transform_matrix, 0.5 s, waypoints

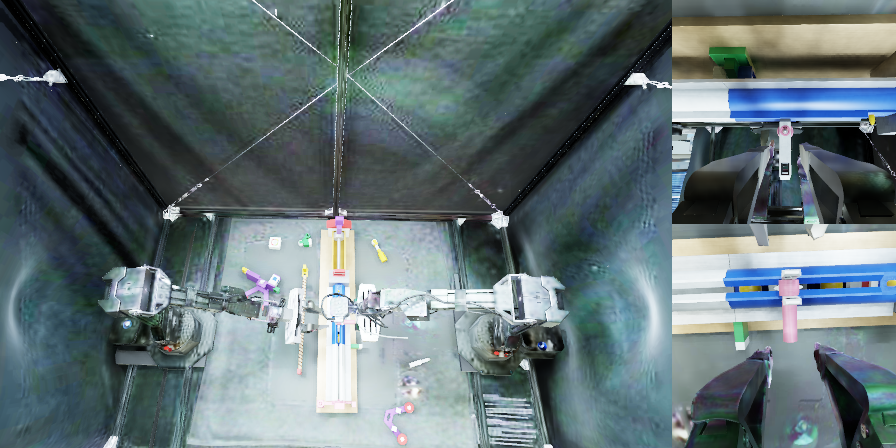R 32 -66 135, -1 28 -96, 100 2 0, 30. L 30 29 118, 0 -85 -52, 100 0 0, 26. Camera -208 17 1216, 45 -1 -89, 2 -100 2
right matrix: -0.018 1.000 -0.007 0.032 0.959 0.019 0.281 -0.066 0.281 -0.002 -0.960 0.135; gripper: 0.030
left matrix: 0.002 1.000 -0.003 0.030 0.521 -0.004 -0.854 0.029 -0.854 0.000 -0.521 0.118; gripper: 0.026

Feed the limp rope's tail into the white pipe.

right matrix: -0.014 1.000 -0.005 0.034 0.957 0.015 0.291 -0.065 0.291 -0.001 -0.957 0.140; gripper: 0.031
left matrix: 0.004 1.000 0.008 0.030 0.517 0.005 -0.856 0.033 -0.856 0.007 -0.517 0.117; gripper: 0.025
